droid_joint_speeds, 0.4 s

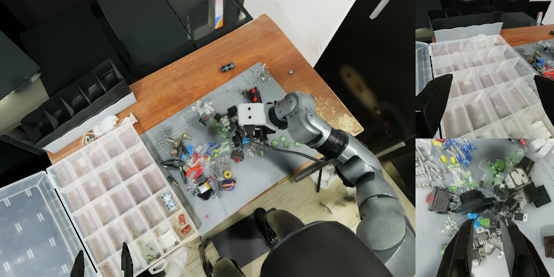R joints -50 -37 19 -2 -14 59 77, 322 -123 49, 23 44 -87, 88 -48 -1, 25. L joints -7 24 66 -37 -5 59 -82, 221 288 155, 91 -34 -25, -34 -94 6, 82. Camera 161 79 748, 26 -13 -96, -49 -87 -1

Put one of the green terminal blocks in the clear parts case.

[0.00, 0.00, 0.01, 0.00, 0.01, 0.00, -0.01, 0.70, 0.00, 0.00, 0.00, 0.00, 0.00, 0.00, 0.00, 0.00]
